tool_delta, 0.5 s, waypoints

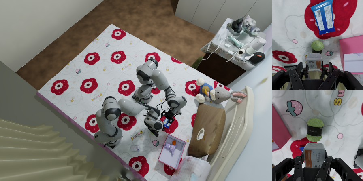R 244 1571 287, 17 97 19, -73 -1 69, 59. L 293 1534 324, -44 79 -42, 69 0 -73, 82. Camera 1729, 0 91 41, 100 0 0

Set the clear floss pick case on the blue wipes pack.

R510493497501503502460 L493500497498500497500
